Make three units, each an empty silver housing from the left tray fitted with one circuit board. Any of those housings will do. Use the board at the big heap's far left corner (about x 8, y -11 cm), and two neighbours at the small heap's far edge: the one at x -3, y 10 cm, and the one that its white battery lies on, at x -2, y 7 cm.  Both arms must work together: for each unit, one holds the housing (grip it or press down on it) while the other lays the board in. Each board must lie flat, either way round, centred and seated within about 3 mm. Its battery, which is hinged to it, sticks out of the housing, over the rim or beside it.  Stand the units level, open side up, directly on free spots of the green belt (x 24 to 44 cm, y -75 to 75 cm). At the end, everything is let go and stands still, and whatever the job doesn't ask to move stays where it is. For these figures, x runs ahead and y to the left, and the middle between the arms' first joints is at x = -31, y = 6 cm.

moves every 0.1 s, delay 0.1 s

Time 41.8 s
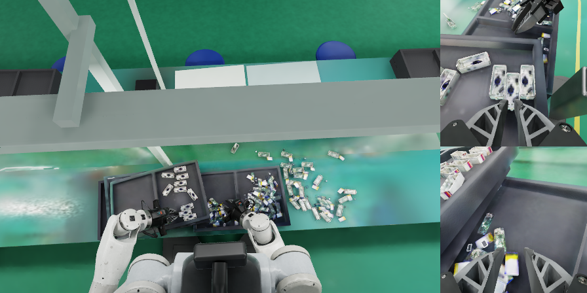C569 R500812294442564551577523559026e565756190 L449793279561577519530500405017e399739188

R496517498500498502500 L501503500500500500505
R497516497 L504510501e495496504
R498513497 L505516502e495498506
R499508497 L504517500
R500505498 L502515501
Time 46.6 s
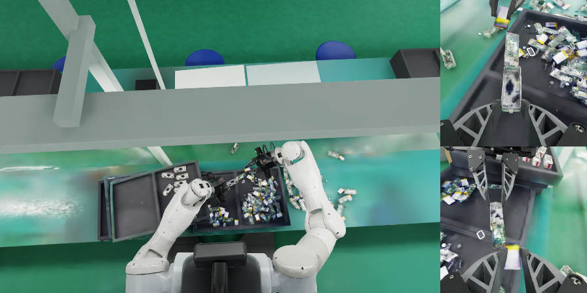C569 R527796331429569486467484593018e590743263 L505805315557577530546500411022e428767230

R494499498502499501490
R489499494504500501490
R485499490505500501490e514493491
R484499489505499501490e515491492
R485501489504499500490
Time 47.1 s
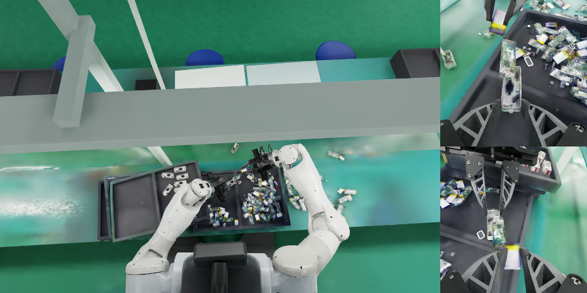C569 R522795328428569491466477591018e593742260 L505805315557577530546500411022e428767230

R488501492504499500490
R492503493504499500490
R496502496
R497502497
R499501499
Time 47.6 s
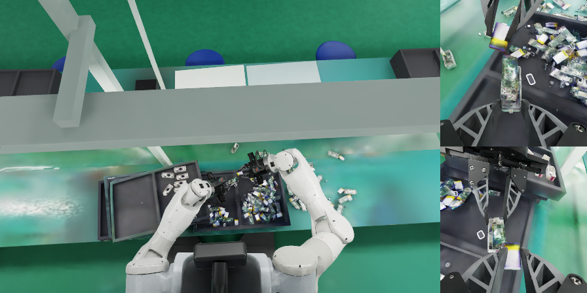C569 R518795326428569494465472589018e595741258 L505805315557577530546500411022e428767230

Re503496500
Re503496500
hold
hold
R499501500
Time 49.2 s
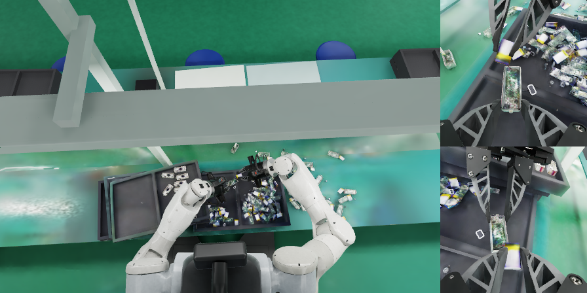C569 R517800324427568498471472591018e596742255 L505805315557577530546500411022e428767230

R499500498503503490490
R499500497504504487490
R498498496505504487490
R497498496505503487490
R497498496507503488490
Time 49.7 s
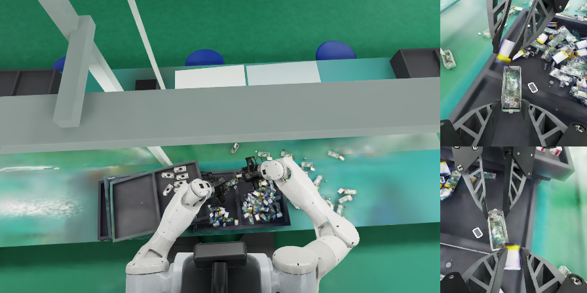C569 R517800324441581508473471592018e599740254 L505805315557577530546500411022e428767230

R497498496508502490490
R497499495510502492490
R498500496512502493490
R498500495512501493490
R498500495512501492490
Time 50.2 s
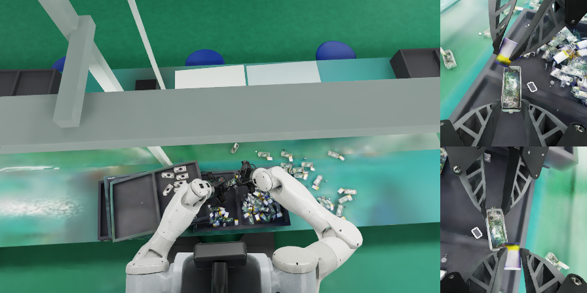C569 R517799323457586528472457586018e600739251 L505805315557577530547500412022e428767230

R498500495509501494490
R498500496506501496490
R500501497503500498490
R499501498
hold
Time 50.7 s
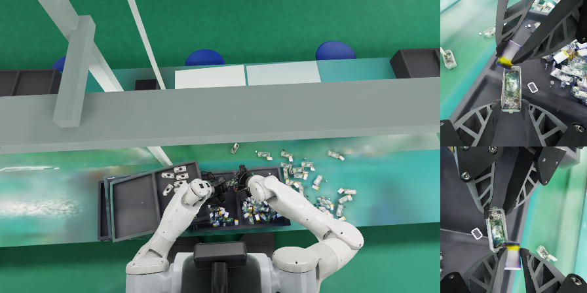C569 R516798322463585538470451582018e601739250 L505805315557577530547500411022e428767230

hold
hold
R501501499500500500514
R501501499500500500508
R500501499500500500505
R499500500
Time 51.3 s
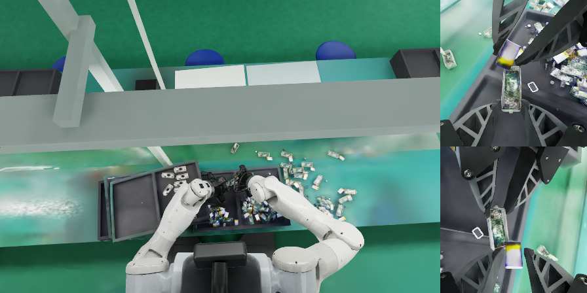C569 R516799322463585538470451582026e601738250 L505805315557577530547500411022e428767230

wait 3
R500499500
R501498499
R503494498
R506490497
R511487497499503500500 L500500502500499500490
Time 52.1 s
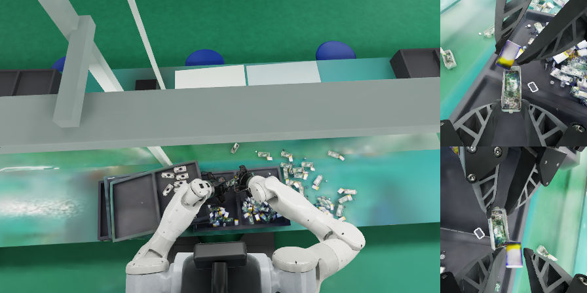C569 R517797321462585538470450582025e603737249 L505805315557577530547500411022e430767229

R515486496497505501500 L500500505500497500490e511503495
R519490499494509502500 L497500516500490500490e522506494
R522495502492513503500 L496501523499485499490
R521503507490519504500 L494501534500479500490
R522510510487523505500 L493501542500474500490
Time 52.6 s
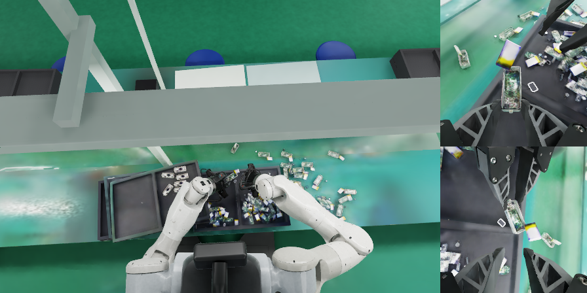C569 R524793321465587535486458590025e605734247 L505803323552576539560500420022e438769229

R519514510486524506500 L493501545499471500490
R513509507492514503500e493510500 L494503526499483500490e542498499
R504503502498504501500 L500504504498495499490
L496505499
L499502499
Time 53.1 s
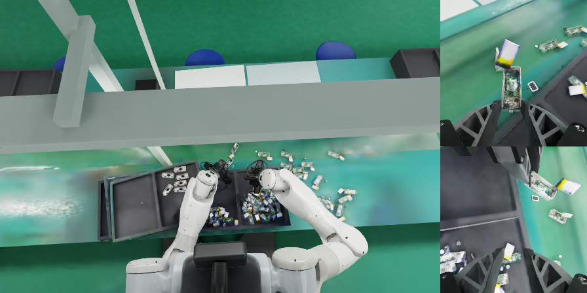C569 R530797324468590530511471595025e603738247 L503803337539576553581500441022e456769229

L498503499
L498503499
L499502499
hold
hold
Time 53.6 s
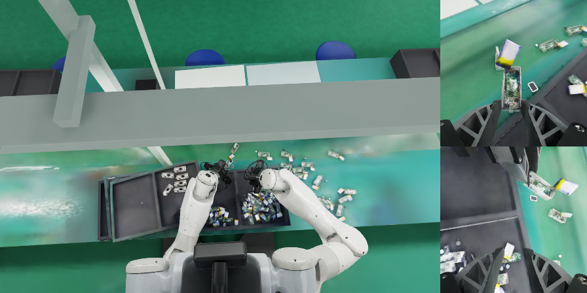C569 R530797324468590531511471595025e603738247 L502804336538576552581500441022e456769230

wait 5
R501502501498502500500 L499501505
R501503502497505501500 L499502511
R503506504494509502500 L499503523
R503509504492513503500 L499504530
R504512506490517504500 L498509536501497500490e520491524
R503508504494511503500e491510502 L499507523e515494514
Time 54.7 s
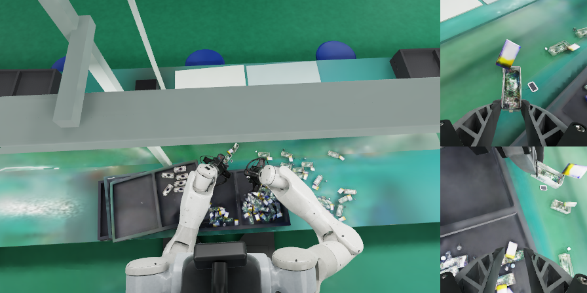C569 R531801325470592526529483594025e600741248 L500806348537576554582501443022e458767237

R502503503498503501500e496504500 L502503505e500499506
R502507502494509503500 L497506517500497500490
R502507502494509502500e493507502 L499504518501497500490e503496513
R502503502498503501500e497503501 L501502508e497498508
Re500500500 Le492501503
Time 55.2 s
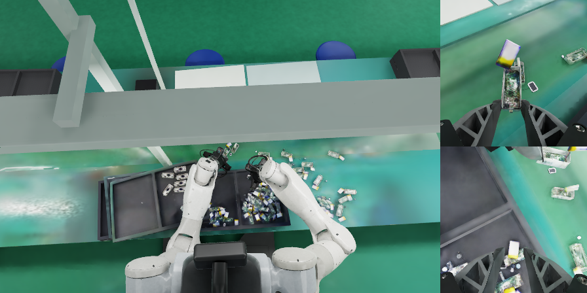C569 R532803326470592523539490591025e597745249 L500809354536576555584500446022e461765242

Re501499500 Le492500504
R502508502496506501500 L498508513500492500490
R502508502496506501500e495505502 L498509513500492500490e512496505
R500504502498503501500e497503501 L502505504e500499504
Re500500500 L498500502e491501503
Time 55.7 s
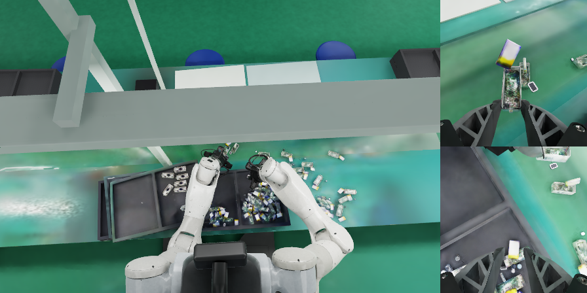C569 R532805327470593522544493590025e595746249 L500811356532576557588499452022e463765243

Re500500500 Le491501503
R501507503497506502500 L498510512501492501490
R501507503497506502500e494505501 L498510512501492501490e510496505
R501504501e498502500 L502506502499497499490e498499504
Re500500500 L498500501e489501504
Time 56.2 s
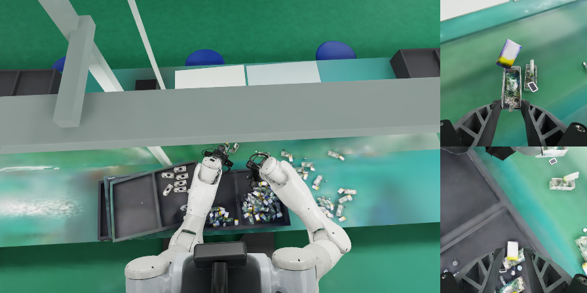C569 R533806328469593521549496587025e594747249 L500814359527576559591500458022e464764245

Re500500500 Le490501504
R501505502498502500500 L498512508500492501490
R501505501e496503501 L497513508500492501490e508497504
R500503500e498502500 L502508501e497499503
Re500501499 L498500502e489502503
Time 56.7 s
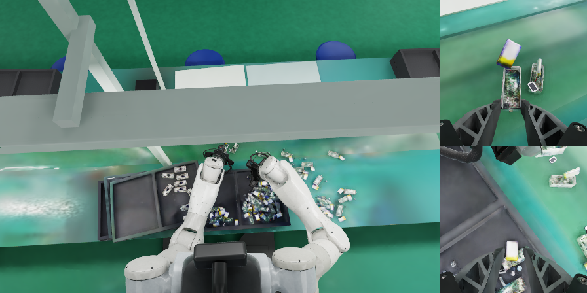C569 R533808328470593520550498586025e593748250 L499817361523576561594500465022e465763247

R500506502499502501500 L498512508501492500490
R500508502 L497523511501488500490
R500508502 L500529507499490499490
R500504501 L498523505499495499490
L498518502
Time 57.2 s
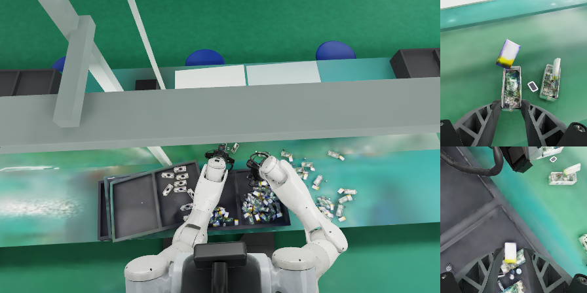C569 R533810329470593519552499586025e592749250 L499825365515575564597501476022e467761250

L497514501
L497511501e490500507
L496507501e489500507
L495504501
L496503501
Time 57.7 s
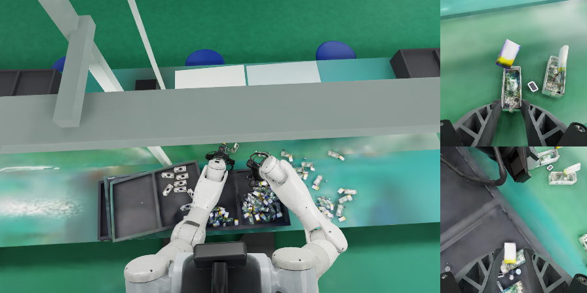C569 R533810329470593520552499586025e592749250 L500830365516575564597500476022e466760252

L496503500
L496503499
L496502499
L496502499
L496502499
L496502500
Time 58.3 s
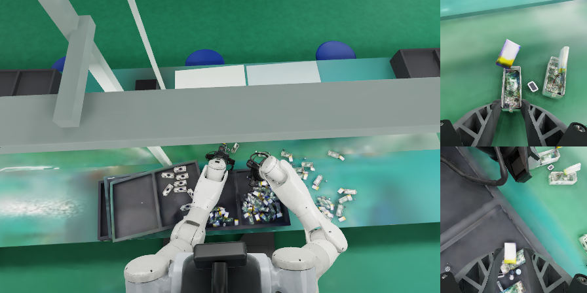C569 R533810329470593520552499586025e592749250 L500830365516575565597500476022e466760253

L496502500
L497502500
L497502500
L497502500
L497502499
L497502499
L497502500
L497502500
L497502499
L497502499
L497502499
L497502499499500501514
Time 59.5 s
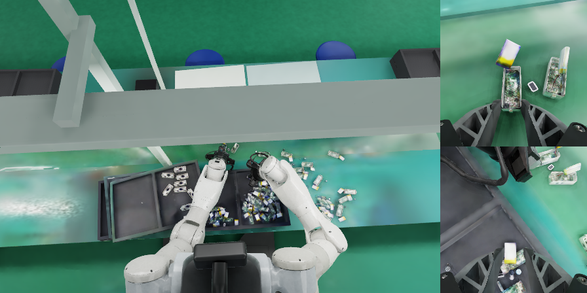C569 R533810329469593519552499586025e592749250 L499830366516575564597499477022e465760253

L497502499499500501511
L498501500500500501507
L505496502
L504497501
L502498501
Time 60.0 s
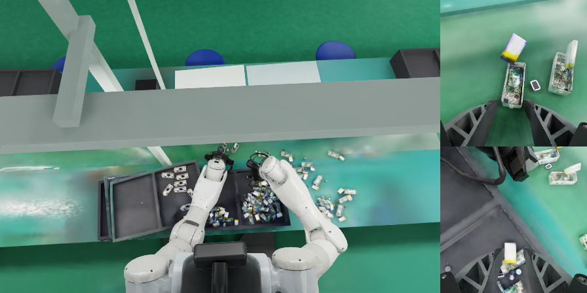C569 R533810329469593519552499586025e592749250 L498831365515576564597501477032e465760253

L502497501
L501497500
L501493498
L500490496
L500478493501505499500
